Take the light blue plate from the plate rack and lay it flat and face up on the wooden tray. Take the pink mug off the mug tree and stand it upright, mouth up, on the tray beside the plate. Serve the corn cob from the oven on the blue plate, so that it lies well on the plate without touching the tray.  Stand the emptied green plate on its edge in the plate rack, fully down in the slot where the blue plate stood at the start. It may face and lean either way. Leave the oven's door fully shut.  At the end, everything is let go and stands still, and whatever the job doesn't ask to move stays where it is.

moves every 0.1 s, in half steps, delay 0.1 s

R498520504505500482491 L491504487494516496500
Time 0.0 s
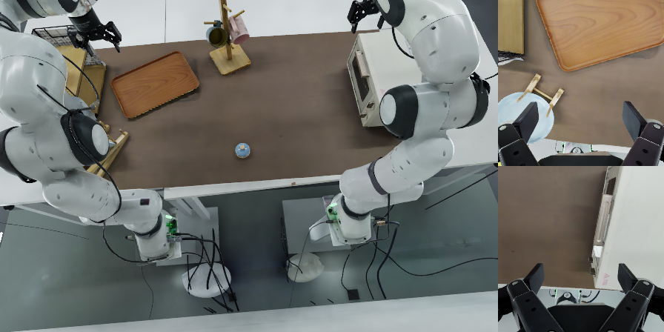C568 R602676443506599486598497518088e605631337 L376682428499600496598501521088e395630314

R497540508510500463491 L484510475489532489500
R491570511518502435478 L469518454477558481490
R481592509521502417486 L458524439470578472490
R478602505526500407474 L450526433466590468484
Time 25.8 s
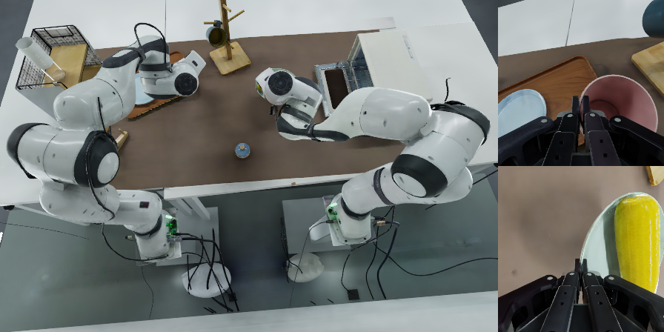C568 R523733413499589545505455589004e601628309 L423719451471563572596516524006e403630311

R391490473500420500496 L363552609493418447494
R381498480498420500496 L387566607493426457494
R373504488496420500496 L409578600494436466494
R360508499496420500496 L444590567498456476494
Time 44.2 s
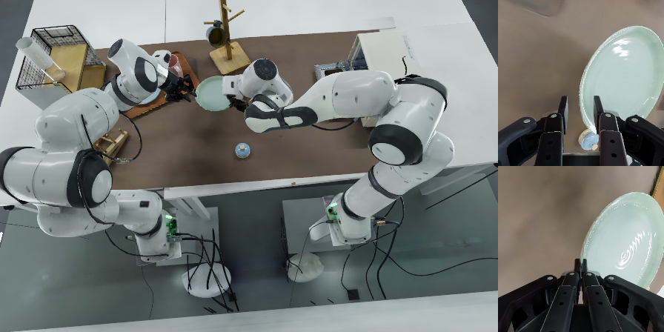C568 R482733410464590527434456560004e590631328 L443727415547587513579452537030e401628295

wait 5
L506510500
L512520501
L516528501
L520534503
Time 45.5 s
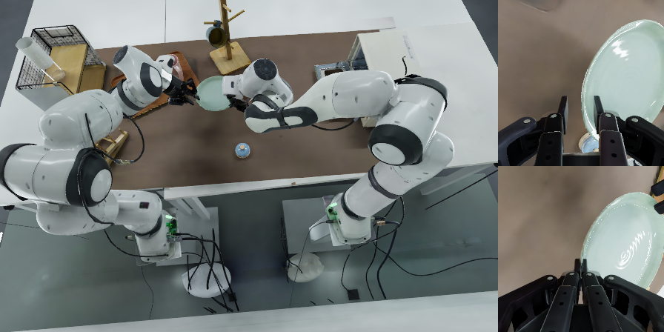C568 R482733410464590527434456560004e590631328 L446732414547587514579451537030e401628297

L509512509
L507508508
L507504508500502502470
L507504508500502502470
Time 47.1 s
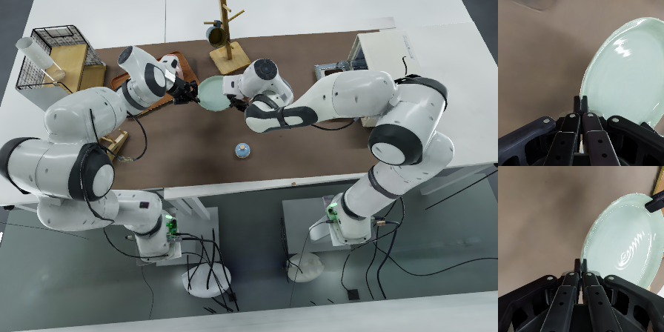C568 R481733410464589527434456560015e590631328 L447734416547587513580452536003e402628300

R502500500500500500513 L500498500
R516476495 L508490499
R527452488 L510484499
R559434486504518496500 L489460489
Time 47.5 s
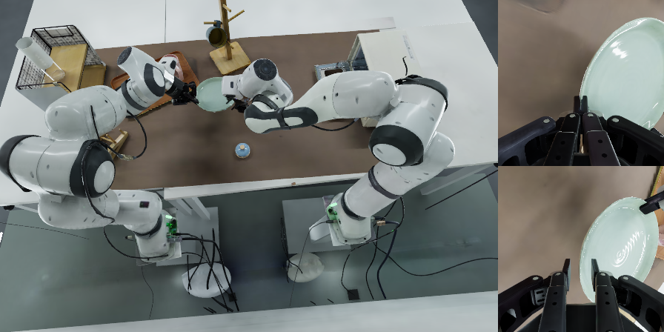C568 R481730409463589528434454560028e592630326 L446736416547587513580452536003e402628301

R589428482506536494500 L465440480
R617454491513560491495 L424406463498498502497
R607480495511556491495 L428416461
R612506503515566491495 L407396452498496502497
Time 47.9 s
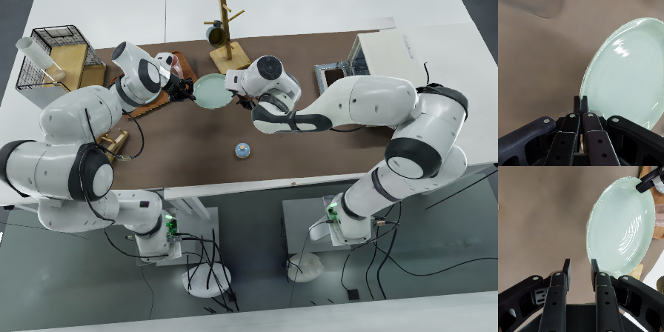C568 R491720408472588539446452569023e598629318 L440727416547587513580452535003e401629296

R586516505510552493500 L435426456
R599520514515566491500 L413420448487492511497
R615518521519580489500 L389414443479486521497
R633514527523594489494 L360408439464478536497
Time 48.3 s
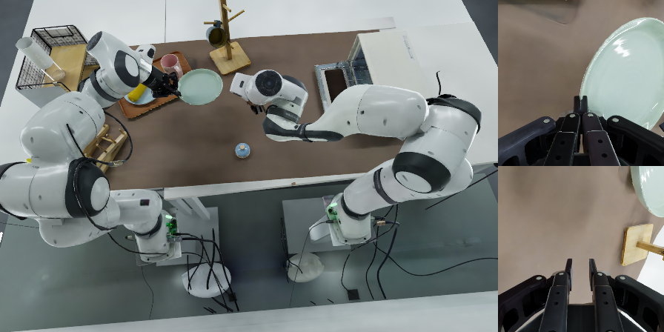C568 R503723410489586550467449580022e599628311 L428716411542590511582457538003e401629288

R639510527527600490494 L342404440457472545497
R641506527529602490491 L335412441449468553497
R639502527531602490500 L337424445444466559497
R632498531531602490493 L341434452440464560497
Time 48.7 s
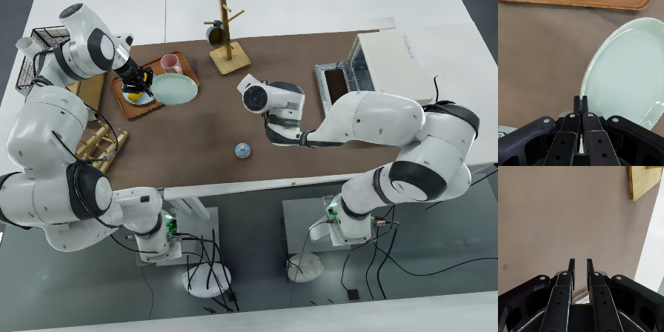C568 R524725412524578557506440580014e597629309 L403702400517598493583489555003e402629288

R624500534531602490500 L344442462438464562497
R614508535529602492493 L346446468436464562497
R608520539525602492500 L345446472436462562497
R604528541524602494494 L346442470436462562497
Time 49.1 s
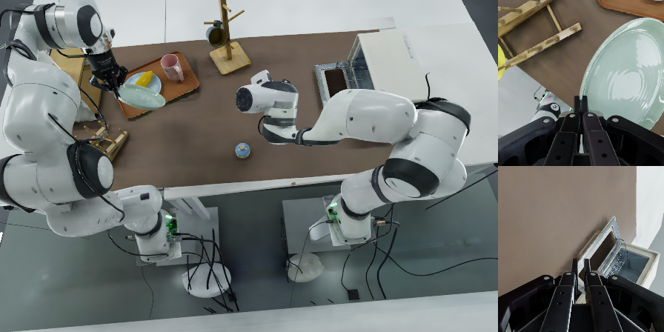C568 R545723414557567548539427556007e594629315 L379693392488593464568534565003e400629300

R601532543522602493500 L346440470436462564497
R603550543523598491495 L346438466438462564497
R606566541523594491500 L348438464440462564497
R592598536516570493500 L372466458451468553497
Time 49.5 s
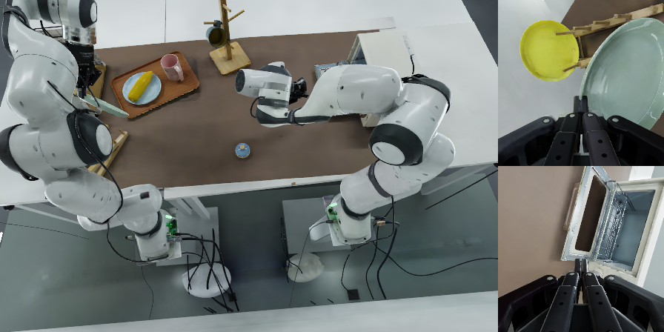C568 R563727417577560522556420522002e591632332 L354685386470569434540572557003e395631317

R576620531510550495500 L397494451461474542497
R557634522506528494500 L431526446476482527497
R545636515504514496500 L456542439485490515497
R531622512504506498498 L477530448491494509497
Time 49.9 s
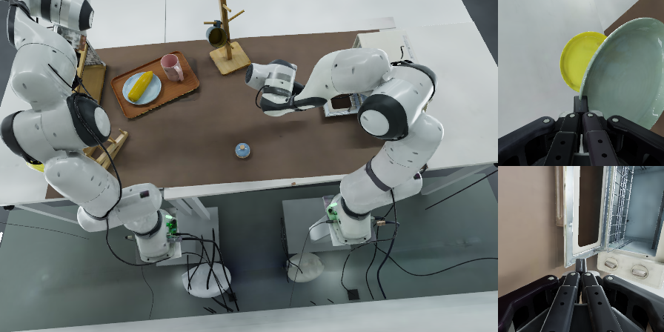C568 R573744420581558507558419507002e590636347 L341688381469553421523585548003e391634326

R527604510 L486516461495498510497
R525584510 L494500472499500508497
R521574509 L496494476501502508497
R517554509 L495492478501502508497
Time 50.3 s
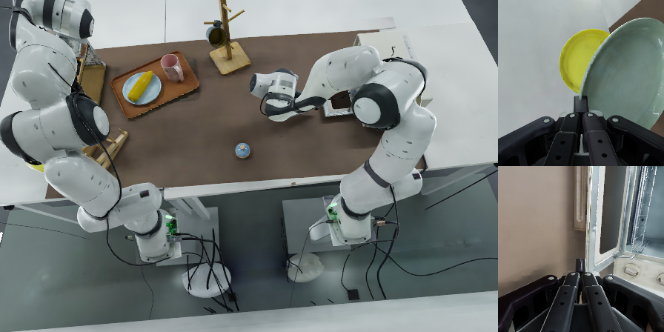C568 R576757420581558507558418507002e589640355 L340690379470551420522586546003e391633326

R512538507 L495492478501502508497
R508526506 L495494480502502506497
R508520506 L497498486
R507518508 L499500492
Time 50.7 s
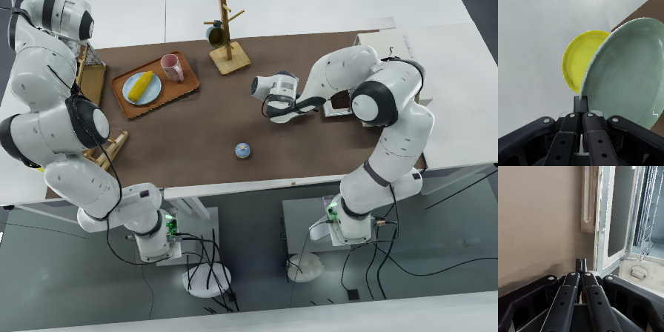C568 R577759420581558506557418507002e589641356 L339689376468551420520586547003e392633324

R507518508
R506518504
R506516502 L500502506
R504512502 L500500506
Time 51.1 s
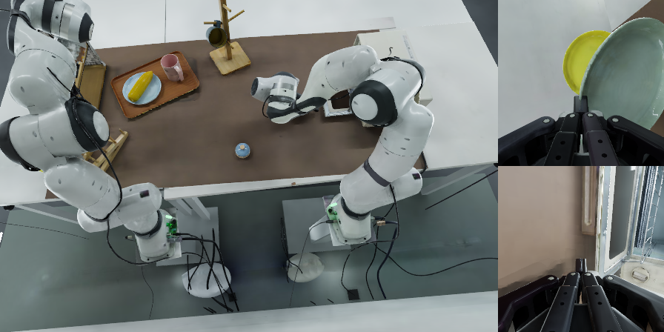C568 R578761421581558507557418505002e589642357 L339689375467551421519586547003e392632322

R502504502 L500500506
L500500506
R498496502 L500500506
R498496502 L500500506
